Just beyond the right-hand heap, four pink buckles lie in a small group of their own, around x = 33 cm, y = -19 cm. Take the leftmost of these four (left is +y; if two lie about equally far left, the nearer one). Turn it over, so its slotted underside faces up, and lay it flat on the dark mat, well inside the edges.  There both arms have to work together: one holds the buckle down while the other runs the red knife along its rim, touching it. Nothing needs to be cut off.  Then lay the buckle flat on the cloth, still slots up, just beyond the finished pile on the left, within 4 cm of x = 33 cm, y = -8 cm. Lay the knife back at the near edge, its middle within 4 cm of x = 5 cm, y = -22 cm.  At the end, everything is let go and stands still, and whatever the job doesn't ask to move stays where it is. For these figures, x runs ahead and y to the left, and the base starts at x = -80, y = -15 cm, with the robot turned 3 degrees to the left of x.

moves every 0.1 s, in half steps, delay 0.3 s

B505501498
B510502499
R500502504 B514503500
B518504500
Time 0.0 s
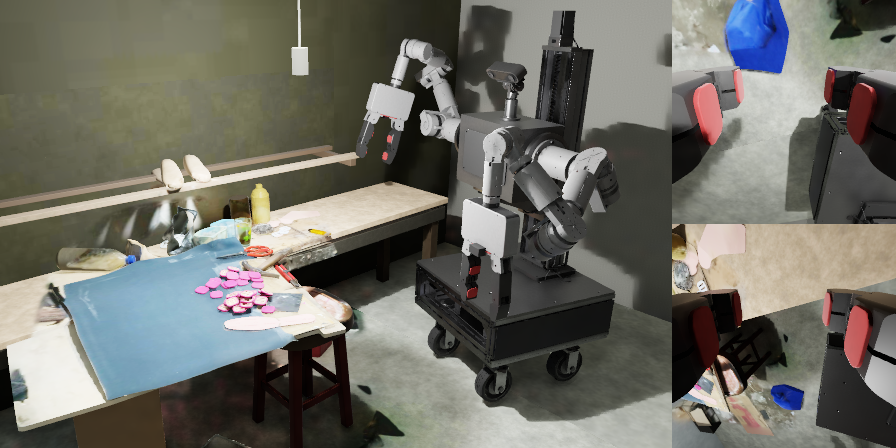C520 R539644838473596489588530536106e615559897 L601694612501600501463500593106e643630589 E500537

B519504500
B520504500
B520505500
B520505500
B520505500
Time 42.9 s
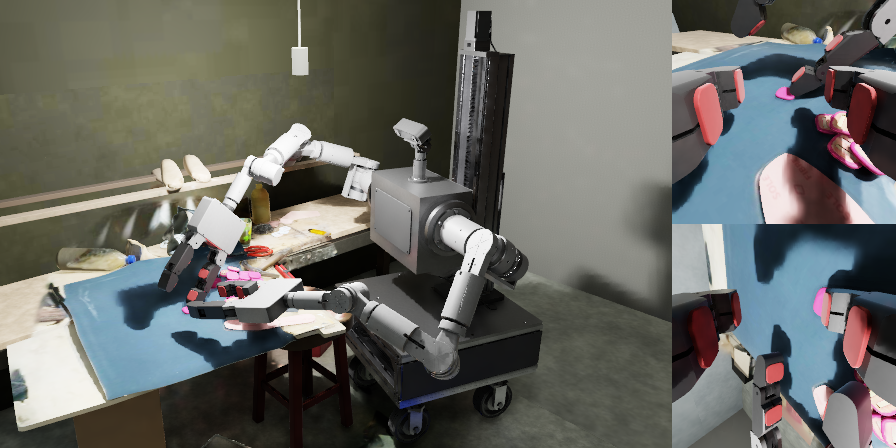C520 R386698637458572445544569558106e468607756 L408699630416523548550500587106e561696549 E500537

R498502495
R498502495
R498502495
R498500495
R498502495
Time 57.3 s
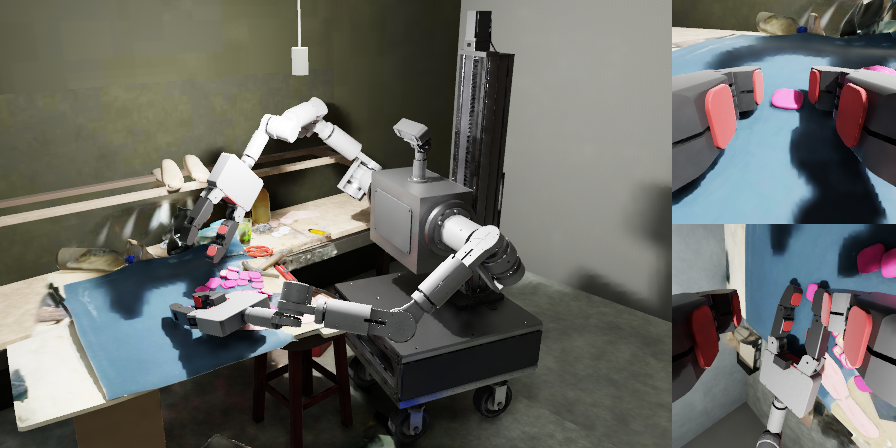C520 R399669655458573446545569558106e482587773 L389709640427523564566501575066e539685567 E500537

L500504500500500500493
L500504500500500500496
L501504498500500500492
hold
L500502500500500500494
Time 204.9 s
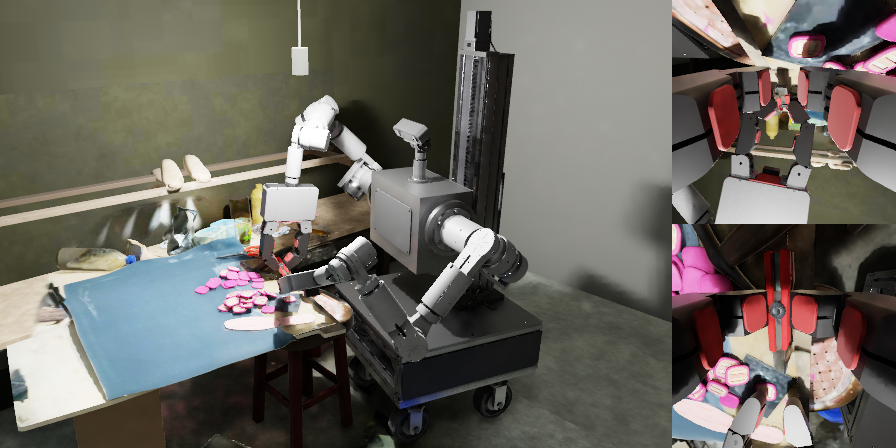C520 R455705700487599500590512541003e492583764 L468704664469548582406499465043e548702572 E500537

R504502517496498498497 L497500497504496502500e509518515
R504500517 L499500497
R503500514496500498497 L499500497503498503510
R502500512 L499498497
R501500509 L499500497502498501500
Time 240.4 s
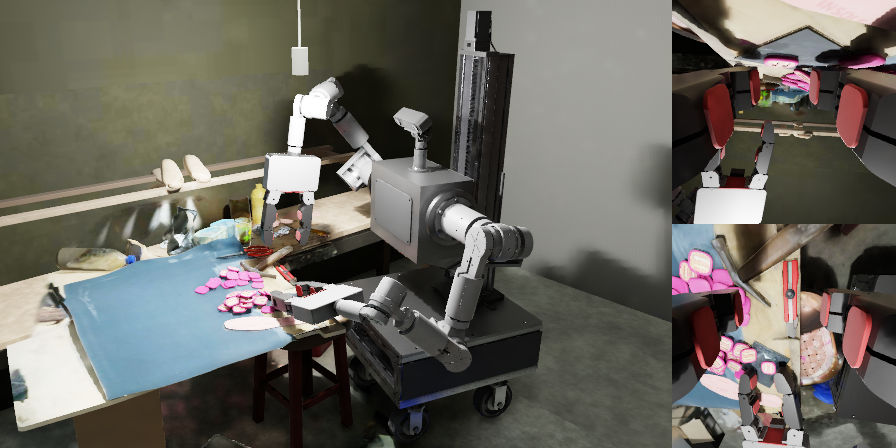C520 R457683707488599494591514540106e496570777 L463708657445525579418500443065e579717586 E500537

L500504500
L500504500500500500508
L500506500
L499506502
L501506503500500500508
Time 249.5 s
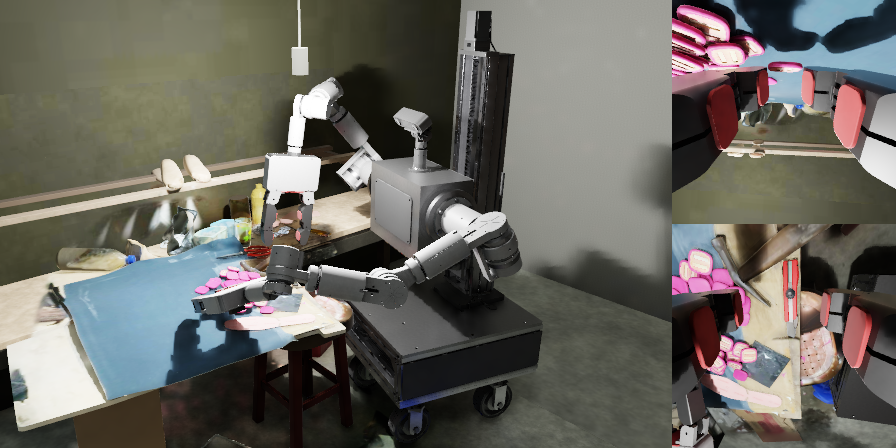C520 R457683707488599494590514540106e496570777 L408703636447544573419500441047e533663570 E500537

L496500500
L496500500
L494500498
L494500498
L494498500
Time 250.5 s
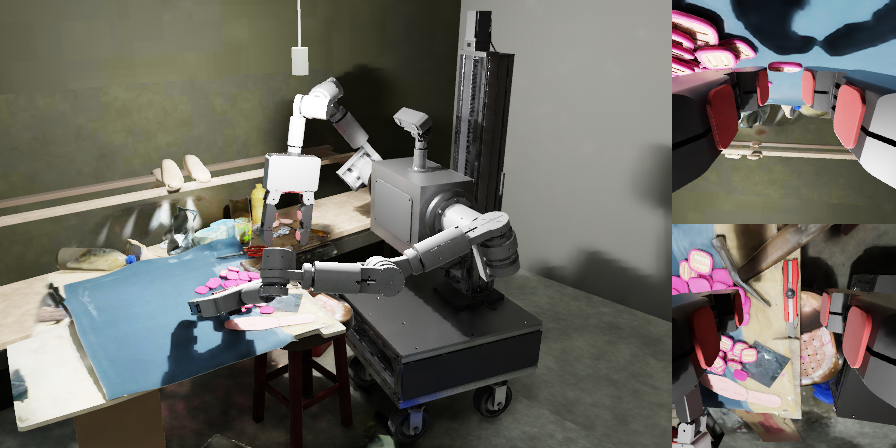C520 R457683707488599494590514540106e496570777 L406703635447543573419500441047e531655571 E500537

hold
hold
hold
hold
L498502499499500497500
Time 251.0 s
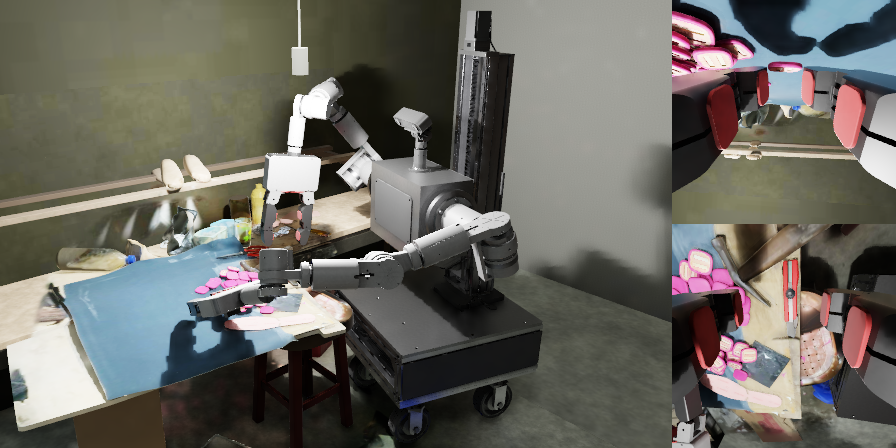C520 R457683707488599494590514540106e496570777 L405704634447544572419500441047e530651572 E500537

L499504497
L498502499
L498504499
L498506499
L498506499
L498504499
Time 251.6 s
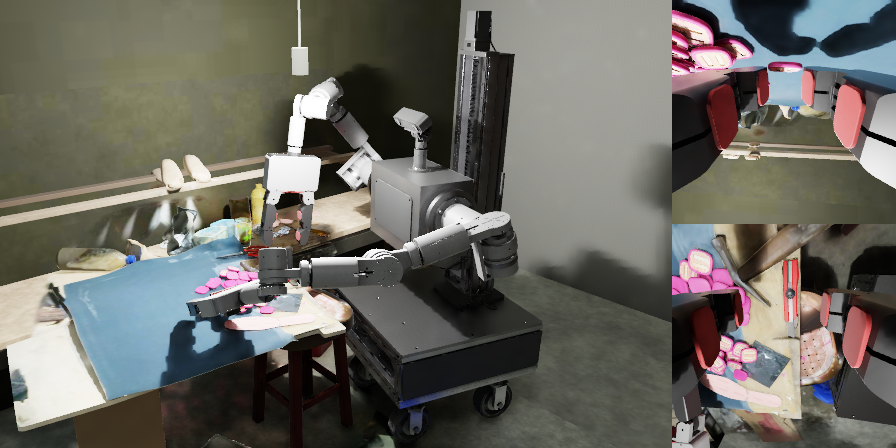C520 R457683707488599494590514540106e496570777 L405704634446544572420500440047e530650572 E500537

L499504497
L499506497
L498506499
R501504498e496492498 L498508499e501498498
Re494484500 L498506499e501492498
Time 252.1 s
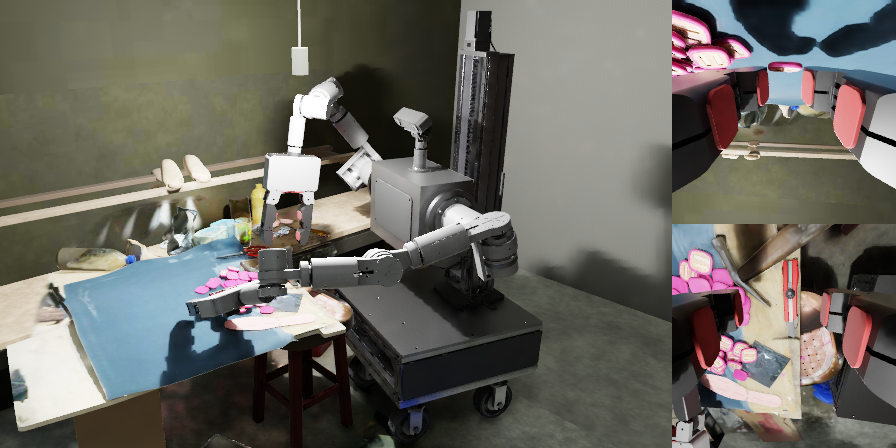C520 R458683707488599494591514540106e496570777 L404704634446543572420499440047e530650572 E500537

Re496494500 L497506497
R500494500e498488499 L498504499e500500500
R500494500e498488499 L499508497e499494502
Re496480500 L498508499
R500496500e498496499 L498508499e499502502
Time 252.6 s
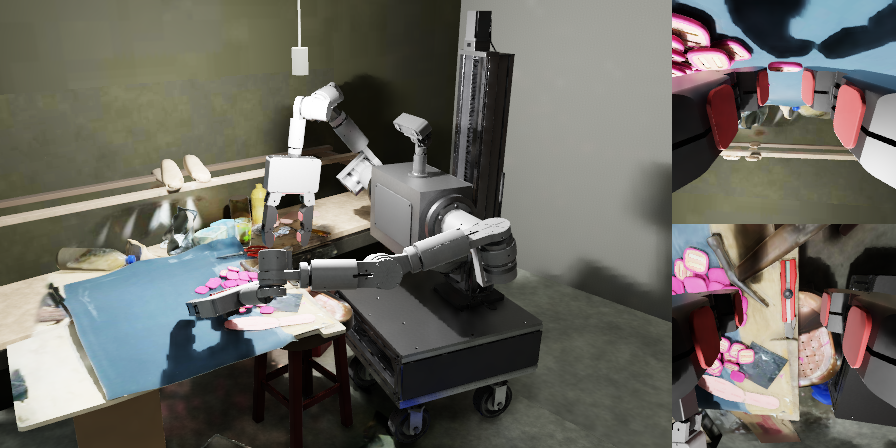C520 R458685707488599494590513541106e497574777 L404705635446544572420499440047e530652572 E500537

R500496500e498496499 L499506497e499498502
Re498506499 L499508497
R500496500e501512498 L499508497
R500496500e501508498 L498508499
R500494500 L498506499
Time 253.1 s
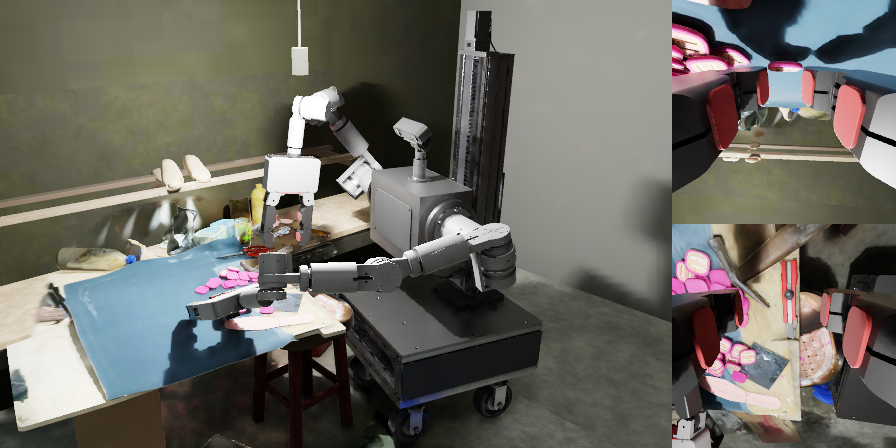C520 R458685707488599494591513540106e497577776 L404707635446544572420499440047e530654572 E500537

R500494500 L498506499
R500496500e498492499 L498508499e499496502
R500496500e500498500 L499508497e499496502
R500492500e500496500
R500496500 L500504500
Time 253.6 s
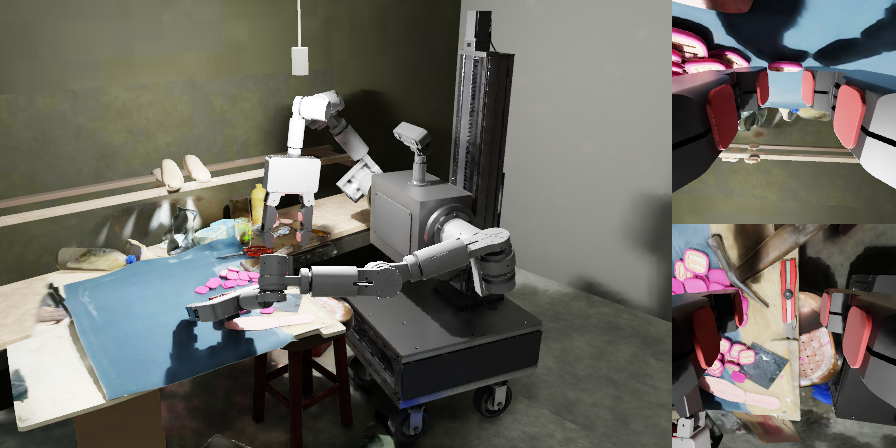C520 R458685707488599494591513540106e497580776 L404708635446543572420500440047e530657572 E500537

L500508500
Re498494499 L498508499e498492504
Re497490501 L499506497e498488504
R500494500 L499502497
L498504499
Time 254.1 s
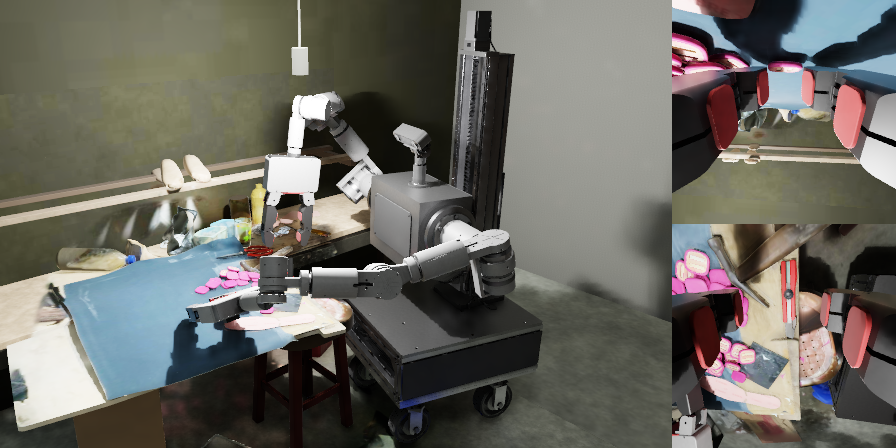C520 R458684707488599494591513540106e498582776 L404709635446543572420500440047e530658572 E500537

Re501502498 L498508499e499500502
Re500496500 L498506499e499494502
L500504500
L501506498
L499508497e498492504
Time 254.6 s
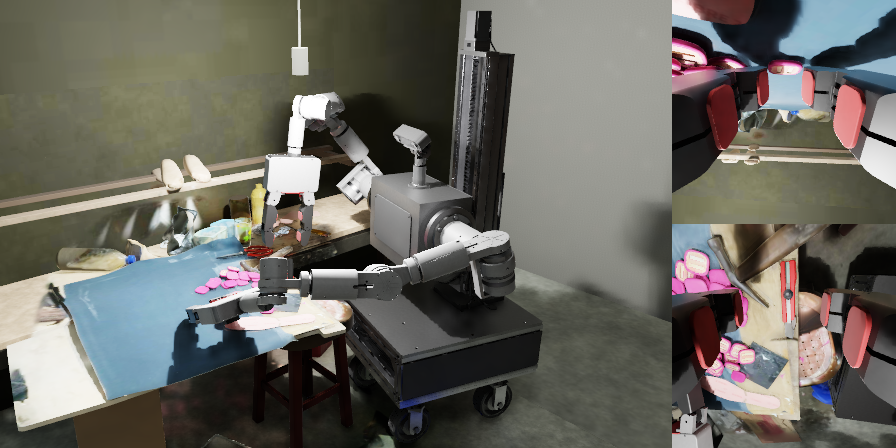C520 R458684708488599494591513540106e498582776 L404709635446543572420499440047e530659572 E500537

Re497490501 L498508499e498488504
R500496500 L498504499
L500500500500500500500
hold
hold
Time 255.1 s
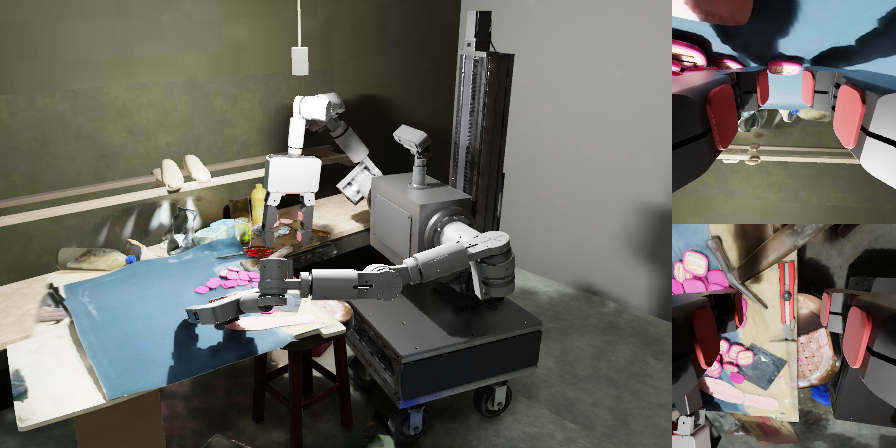C520 R458684708488599495590513541106e498582775 L403709635446543572420499440047e530659572 E500537

hold
L500498500500500500505
L500498500500500500505
L500498500500500500505
L500498500500500500506
L500494500
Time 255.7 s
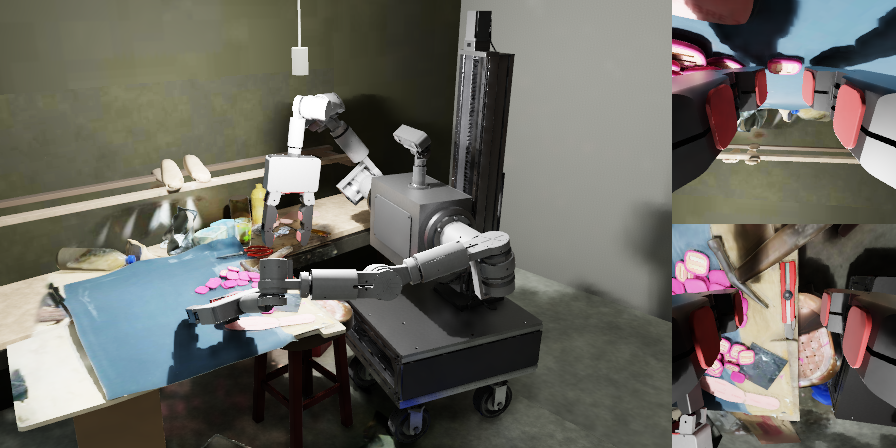C520 R458684708488599495590513541106e498582775 L403709635446543572420499440051e530659572 E500537

L500490500500500500507
L500482500
L500474500
L500460500500500500518
L500450500500500500511
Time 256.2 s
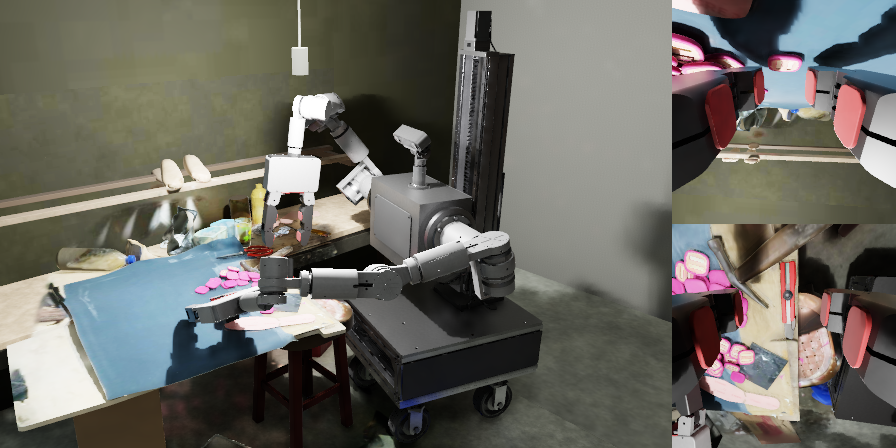C520 R458684708488599495590513541106e498582775 L403708635446543572420499440055e530659571 E500537

L500470500
L500494500
L498498499
L500498500500500500506
L500500500
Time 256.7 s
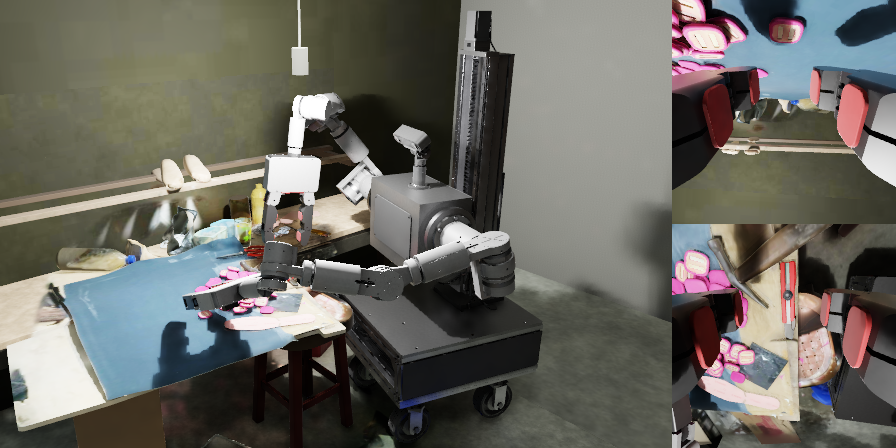C520 R458684708488599495590513541106e498582775 L403699635445543572420499440067e530658570 E500537

hold
L500498500500502500508
hold
hold
L498500499500500500508
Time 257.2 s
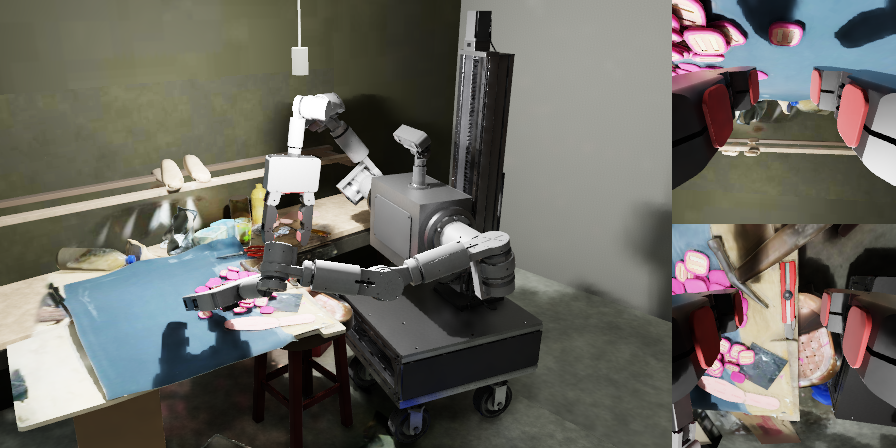C520 R458684708488599495590513541106e498582775 L403700635445543572420499440072e530658570 E500537

hold
hold
hold
hold
L500500500500500500507
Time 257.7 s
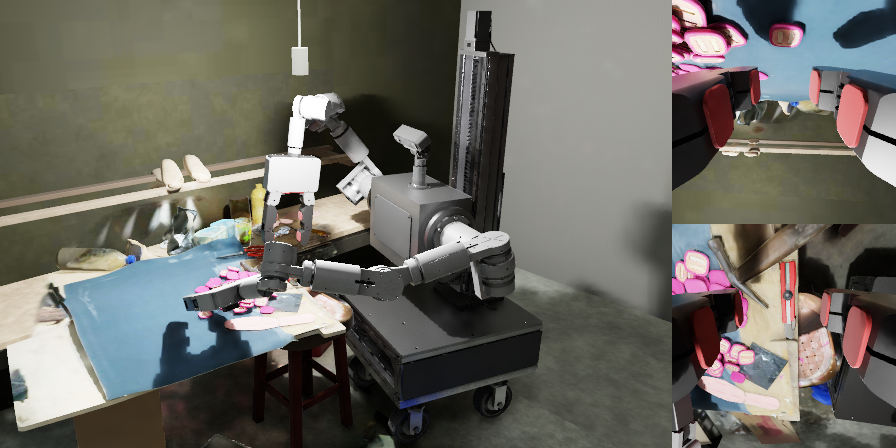C520 R458684708488599495590513541106e498582775 L403700635445543572420499440073e530658570 E500537

hold
hold
L500500500500500500510
hold
hold
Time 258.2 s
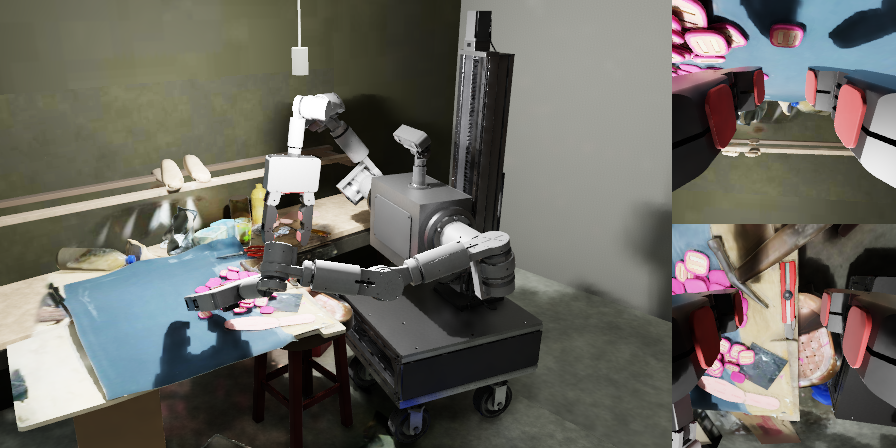C520 R458684708488599495590513541106e498582775 L404700635446543572420499440067e530658570 E500537

hold
hold
L501500498500500500506
hold
hold
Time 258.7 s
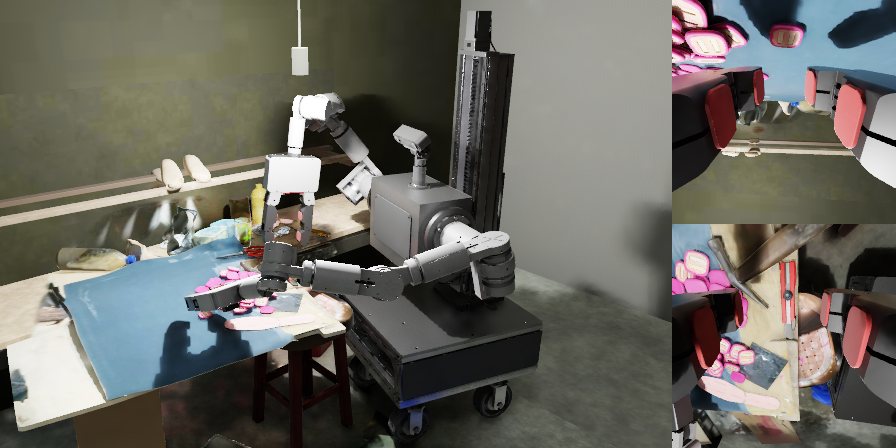C520 R458684708488599495590513541106e498582775 L404700635446543572420499440067e530658570 E500537

L500500500500500500510
hold
hold
hold
hold
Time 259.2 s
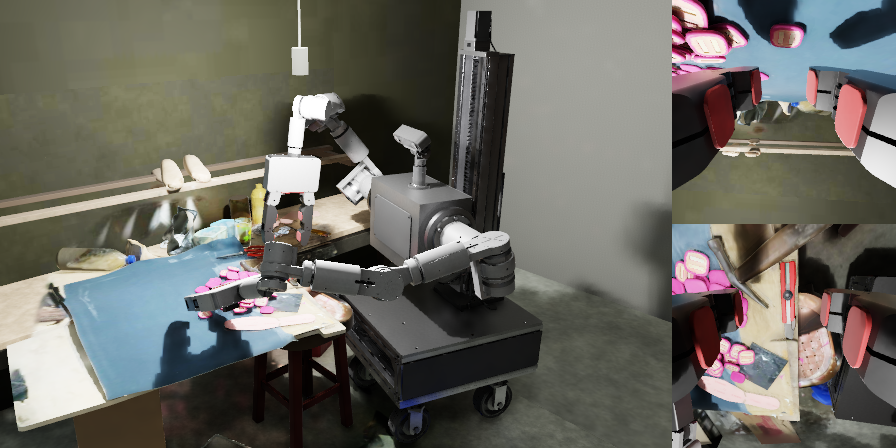C520 R458684708488599495590513541106e498582775 L404700635446543572420499440067e530658570 E500537

L500500500500500500505
hold
hold
L500500500500500500508
hold
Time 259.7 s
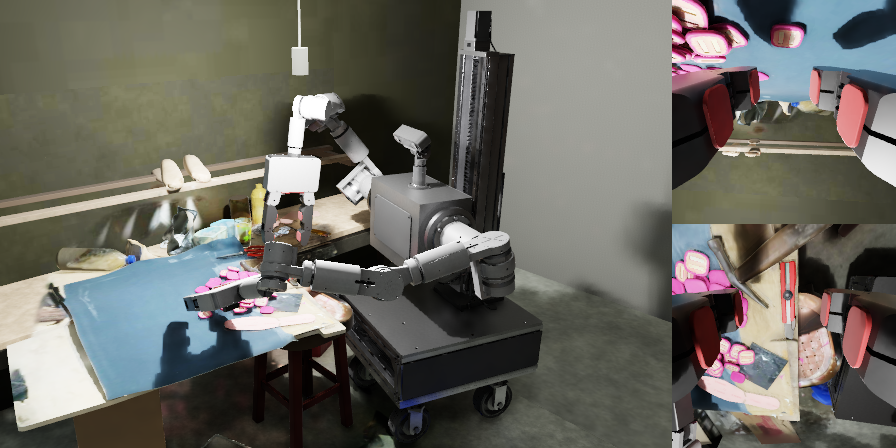C520 R458684708488599495590513541106e498582775 L404700635446543572420499440066e530658570 E500537

hold
L500500500500500500508
hold
hold
hold
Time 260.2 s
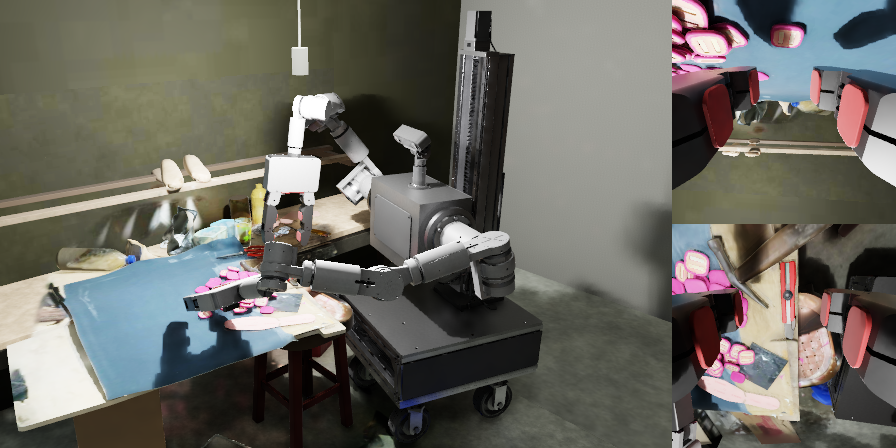C520 R458684708488599495590513541106e498582775 L404700635446543572420499440069e530658570 E500537

hold
L500500500500500500507
hold
hold
L500500500500500500510
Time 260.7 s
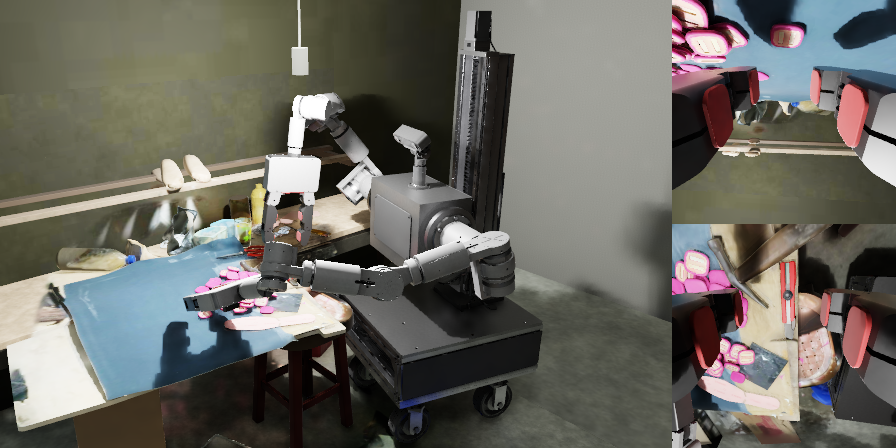C520 R458684708488599495590513541106e498582775 L404700635446543572420499440072e530658570 E500537

hold
hold
hold
hold
L500500500500500500506
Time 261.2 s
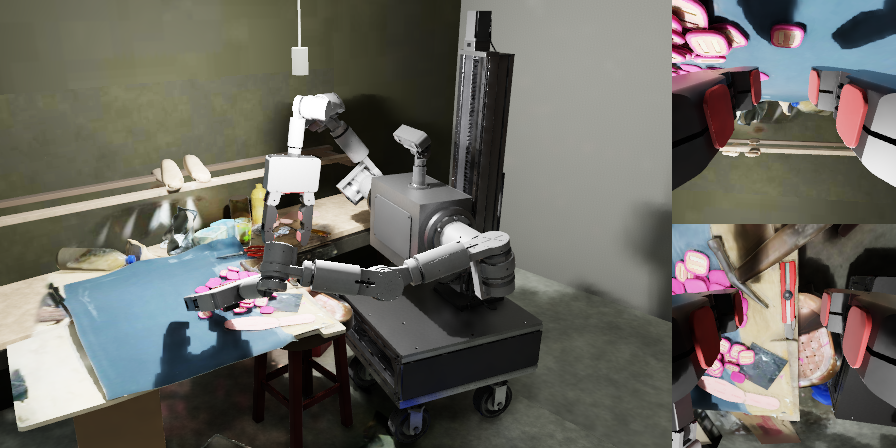C520 R458684708488599495590513541106e498582775 L404700635446543572420499440071e530658570 E500537

hold
hold
L500500500500500500509
hold
hold
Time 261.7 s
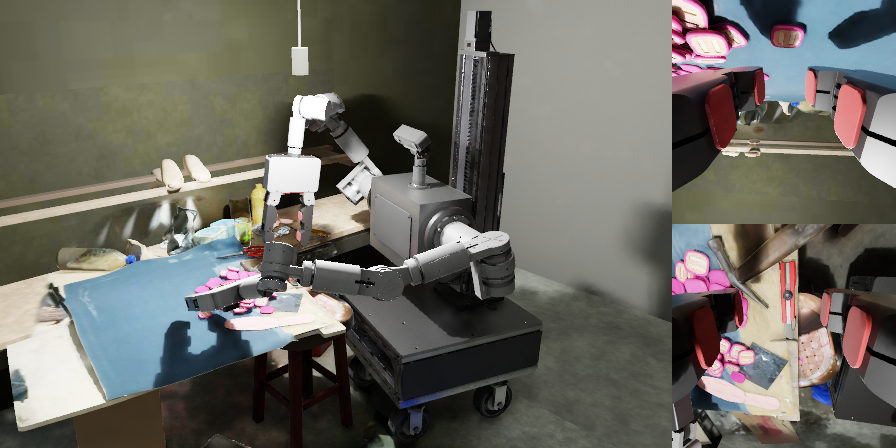C520 R458684708488599495590513541106e498582775 L404700635446543572420499440067e530658570 E500537

L500500500500500500508
hold
L500500500500500500505
hold
hold
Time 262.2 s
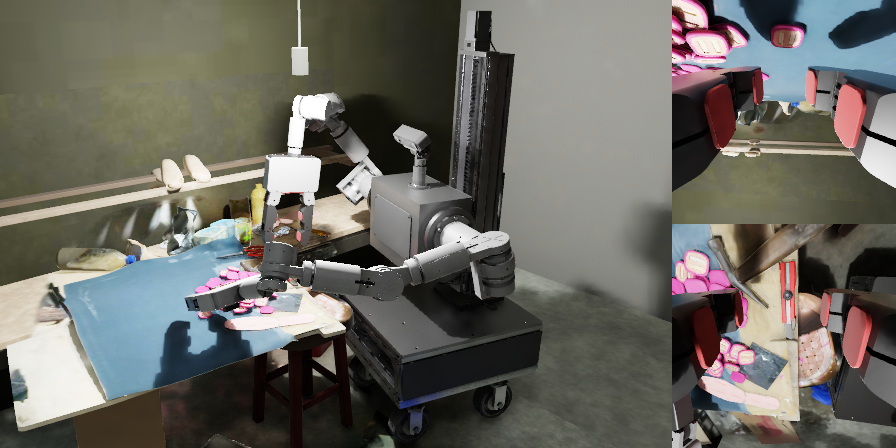C520 R458684708488599495590513541106e498582775 L404700635446543572420499440067e530659570 E500537

L500500500500500500507
hold
hold
L498500499500500500508
hold
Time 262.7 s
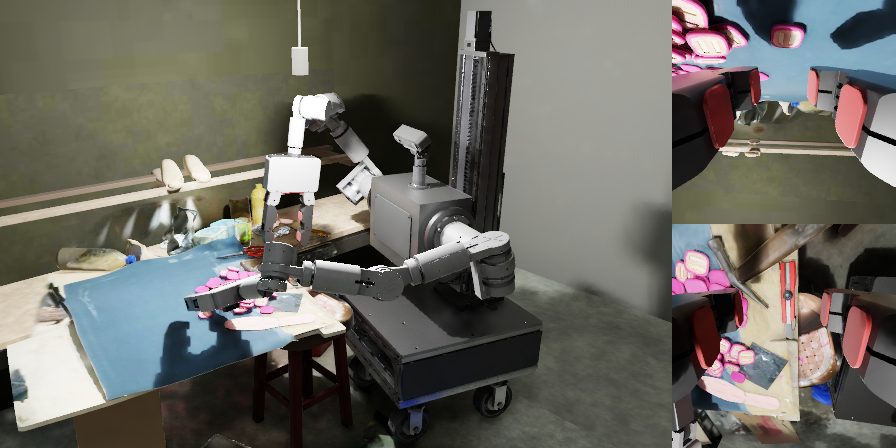C520 R458684708488599495590513541106e498582775 L404700635446543572420499440066e530659570 E500537

hold
hold
hold
L500500500500500500507
hold
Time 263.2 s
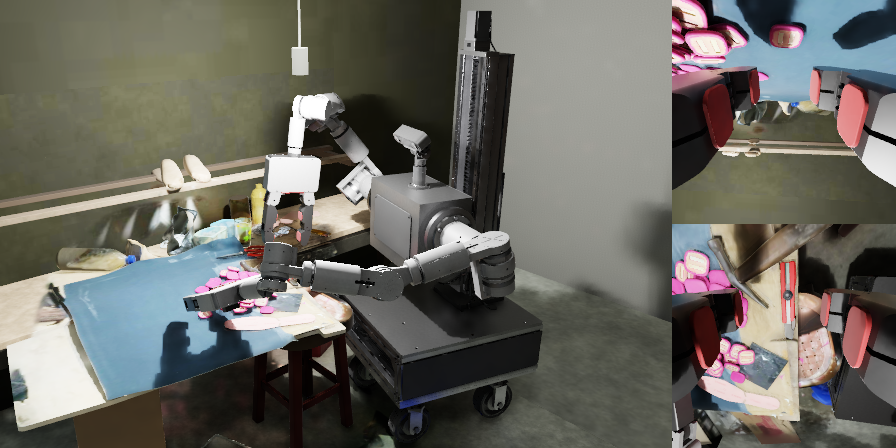C520 R458684708488599495590513541106e498582775 L404700635446543572420499440066e530659570 E500537

hold
L500498500500500500510
hold
hold
hold
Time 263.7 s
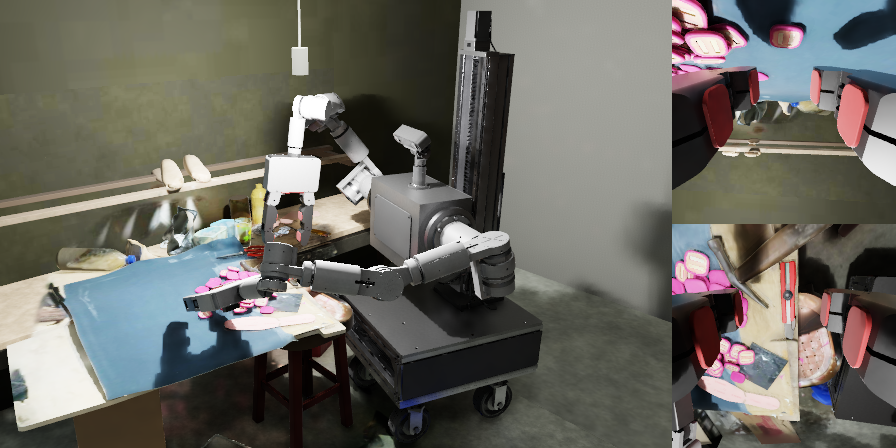C520 R458684708488599495590513541106e498582775 L404700635446543572420499440070e530659570 E500537

hold
L500500500500500500506
hold
hold
L500500500500500500510
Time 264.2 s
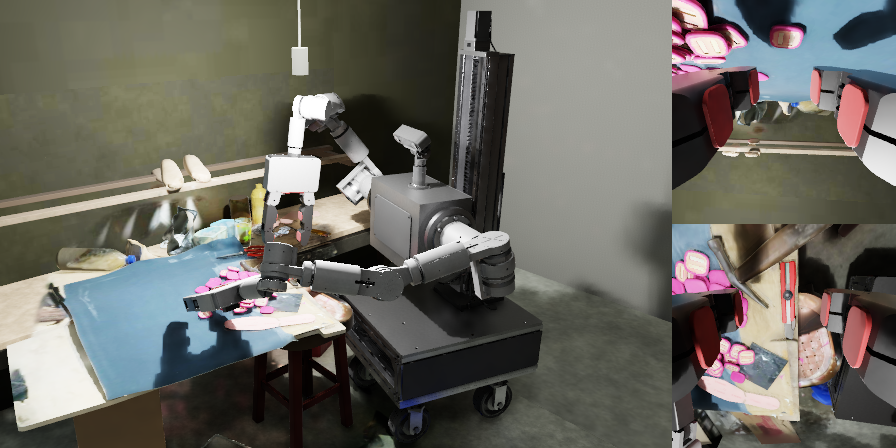C520 R458684708488599495590513541106e498582775 L404700635446543572420499440073e530659570 E500537

hold
hold
hold
hold
L519476475500500500540
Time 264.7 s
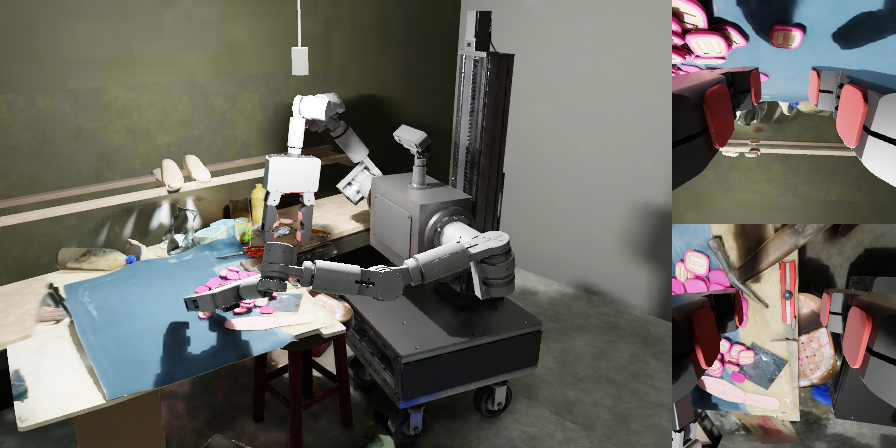C520 R458684708488599495590513541106e498582775 L404700635446543572420499440072e530659570 E500537

L535450452500500500535
L542446440500500500513
L543442442
L525466465
L506492490
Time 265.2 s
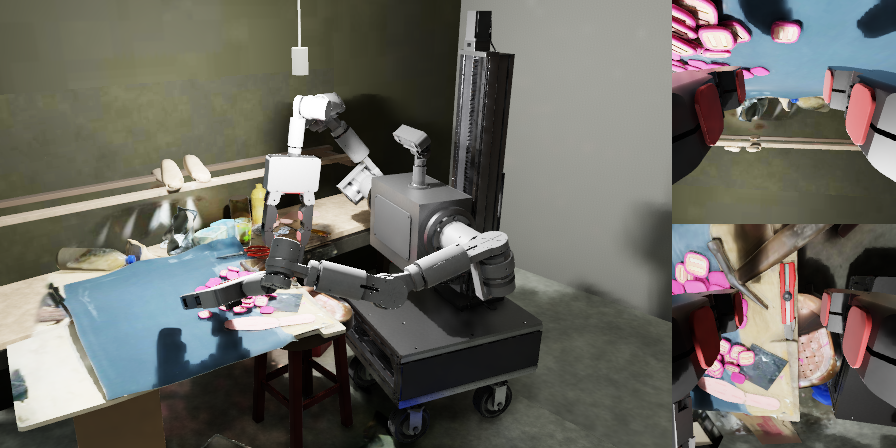C520 R458684708488599495591513540106e498582776 L408694629446543572420499440106e532661565 E500537

hold
hold
hold
hold
L499504502500500500460
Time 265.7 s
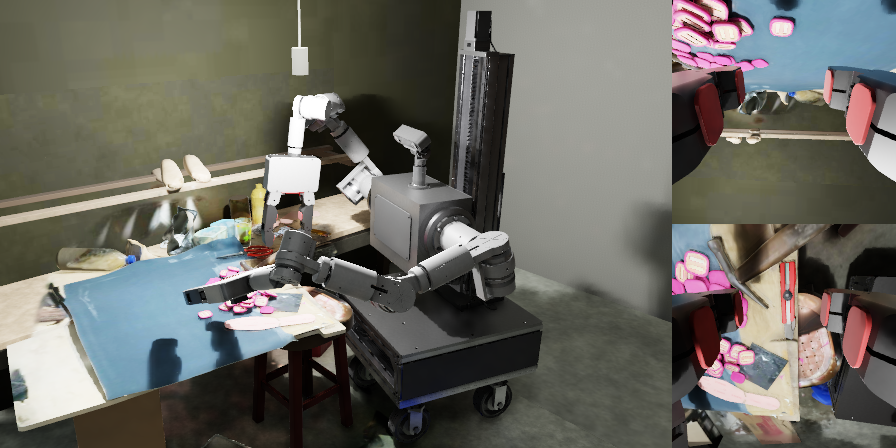C520 R458684708488599495591513540106e498582776 L412687622445543572420499439106e536661559 E500537

L496510505500500500460
L492518508500500500460
L491524511500500500460
L494520508502500501487
L494520508502500501472
L492524510
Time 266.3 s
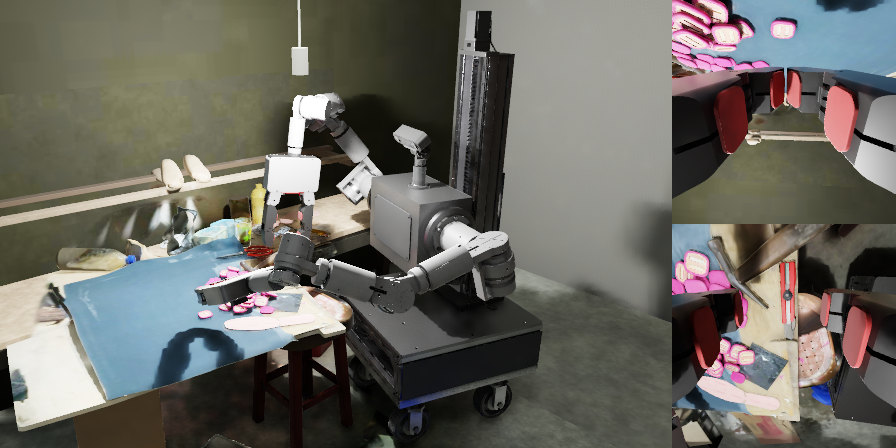C520 R458684708488599495591513540106e498582776 L411690623445543572420499440020e535662560 E500537

L492518508
L494518508
L492518508
L492520508e492498514
L496512505
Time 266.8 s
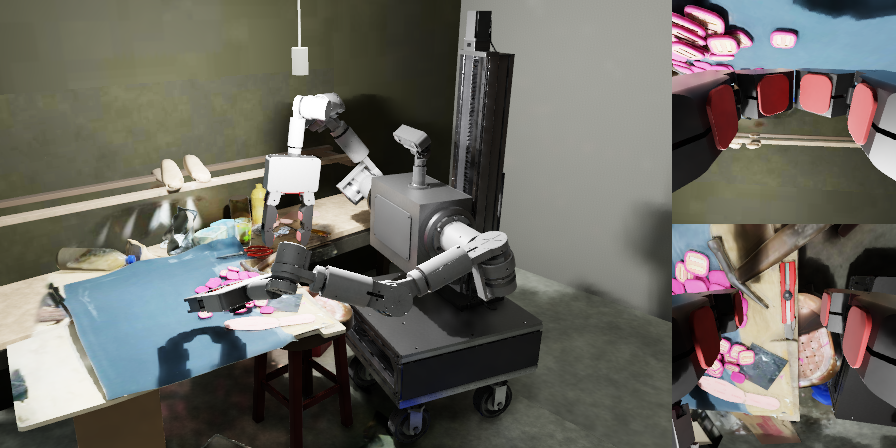C520 R458684708488599495591513540106e498582776 L410695625445542572420499440001e535664561 E500537

L498510506502502501500
L495512507e494494510
L495512507
L495510507
L496510505
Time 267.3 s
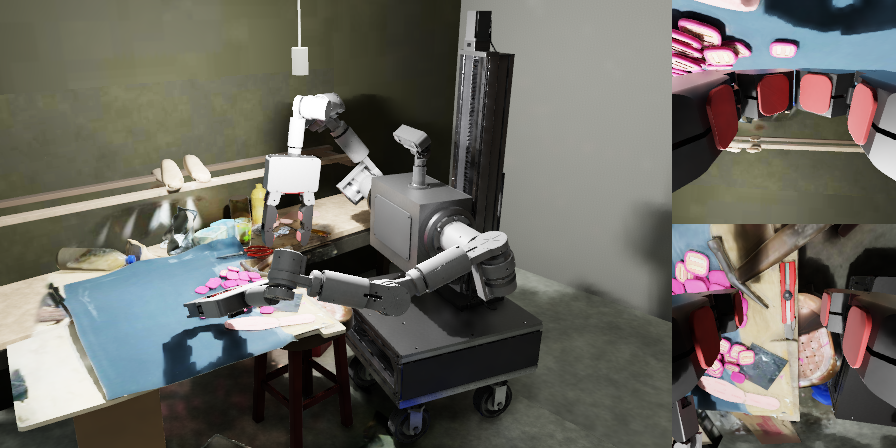C520 R458684708488599495591513540106e498582776 L408700627446542573420500440001e534665564 E500537

L497506503
L497506501
L498508504
L498506506
L497506503
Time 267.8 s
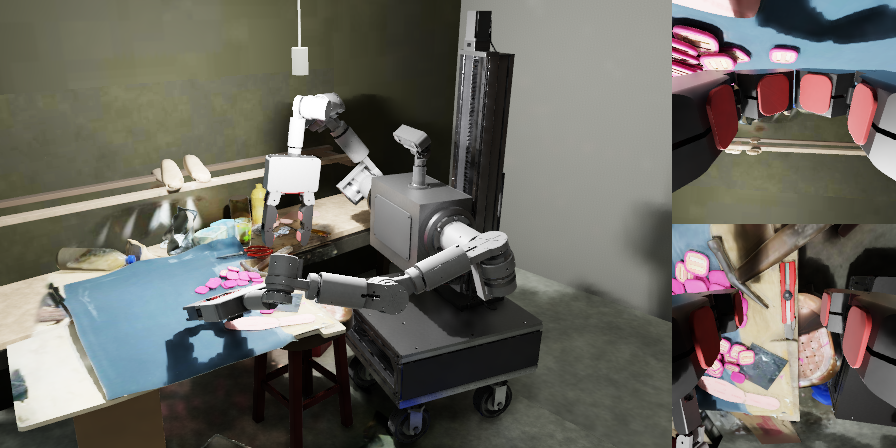C520 R458684708488599495591513540106e498582776 L407703628446542573420500441001e533665565 E500537

L497506503
L497506501
L499506502
L499504502
L497504501
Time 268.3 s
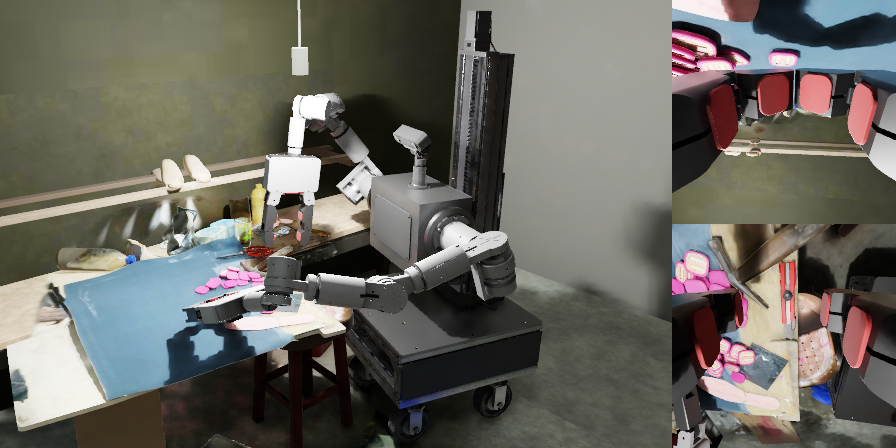C520 R458684708488599495591513540106e498582776 L407705629446542573420500441001e532665566 E500537

L497504501
L499504502
L499504502503500499500
L498502504
L497502503
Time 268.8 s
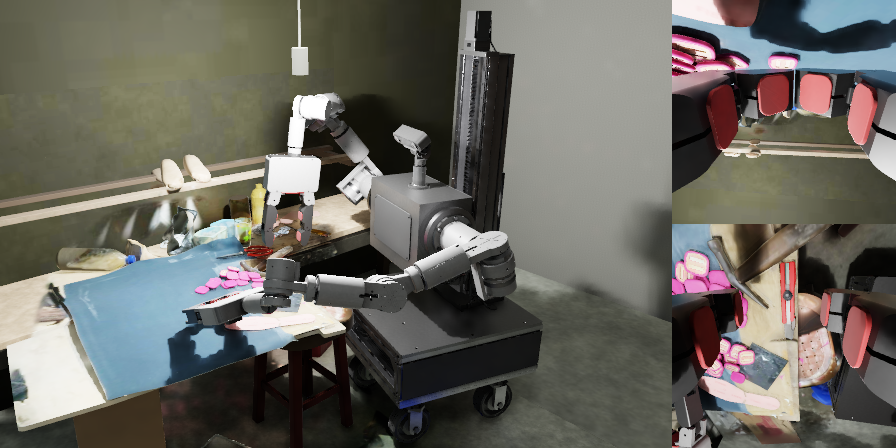C520 R458684708488599495591513540106e498582776 L406706630446542573420500441001e532664567 E500537

L497502501
L499504502e502506496
L499504502e502508496
R500504500e497492501 L497504501
Re497484503
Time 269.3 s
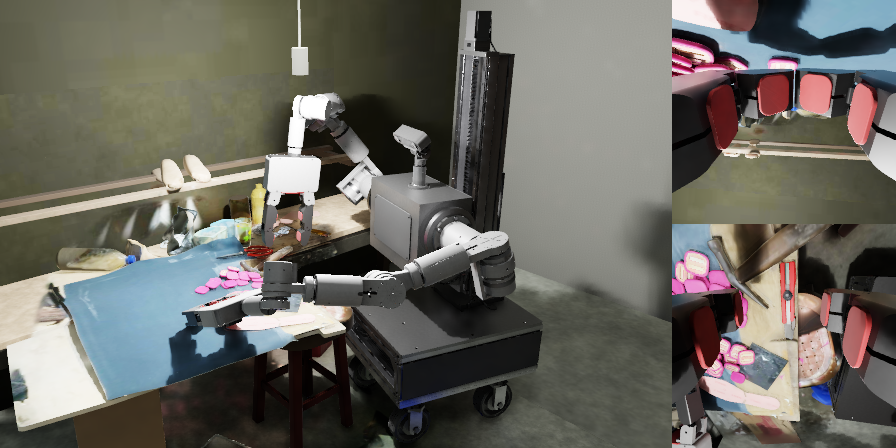C520 R458684708488599494591513540106e498583776 L406707630446541573420501441001e531662568 E500537

R500490500 Le503506499
Le503514497
R500506500e497490503 Le504514495
Re494482504 Le504508495
Re497482503 Le504506495
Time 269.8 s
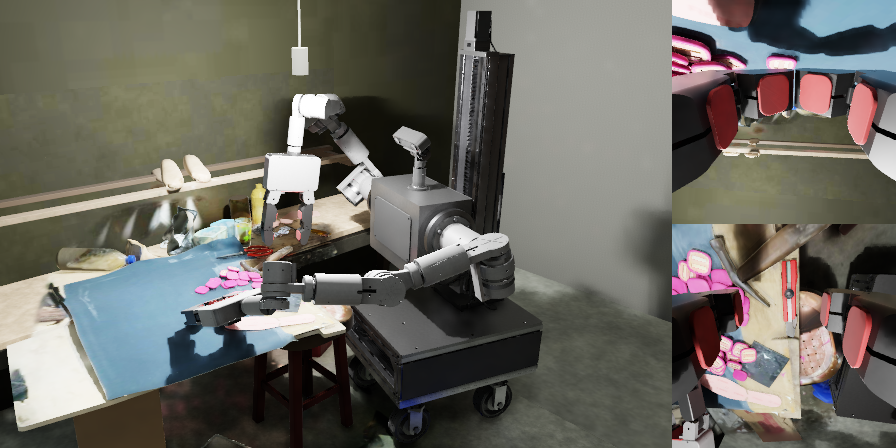C520 R458683707488599494591514540106e498584775 L405706630446541573420500440001e531661568 E500537

Re497482503 Le504506495
Re497482503 Le504508495
Re497482503 Le504508495
Re496482505 Le504508495
Re496482505 Le504508495
L500504500
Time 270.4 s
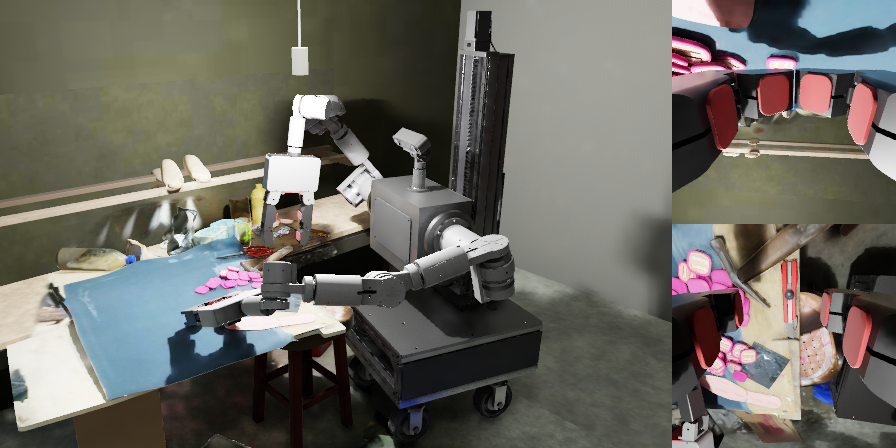C520 R458684707488599494591514540106e498585775 L405707630446541573420500440001e531662568 E500537

L500506500
L500506500e502520494
L500506500e503522493
L500506500e504520495
L500506500e503520497
L498506499e503520497
L498506499e503522497
L500506500
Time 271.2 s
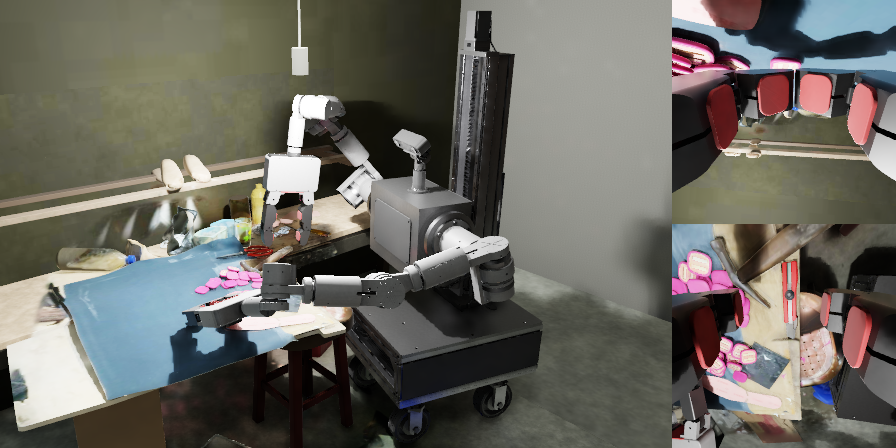C520 R457684707488599494591514540106e499586775 L406708632446541574419501441001e531663568 E500537

L500508500
L498506499e503512497
L498506499499500502500e503514497
L500506500
L500510500
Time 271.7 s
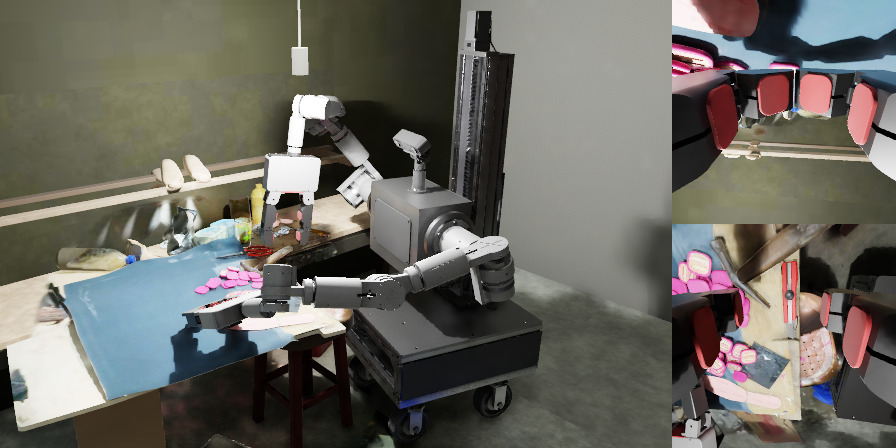C520 R458684708488599494591514540106e499586775 L406709631446541574419501441001e531664568 E500537

L500508500
L500506500
L500506500
L499506497
L499506497e499492502
